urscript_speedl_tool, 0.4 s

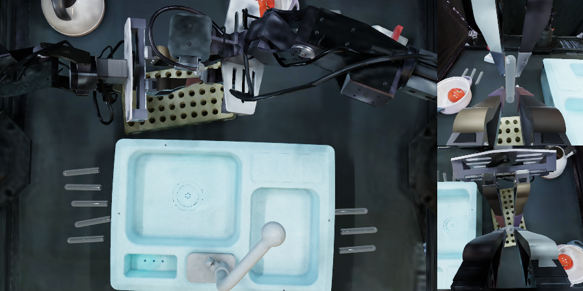R -21 634 139, -55 84 3, 6 1 100, 9. L -36 669 138, 93 36 3, 4 -1 -100, 9. Camera 875, 0 100 4, 100 0 0

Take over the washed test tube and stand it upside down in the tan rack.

speedl(in_tool([-0.001, 0.001, -0.002, -0.01, 0.01, 0.01]), a=5) # right
rq_move(255) # right
speedl(in_tool([0.003, 0.000, 0.000, -0.01, -0.01, 0.00]), a=5) # left
rq_move(148) # left
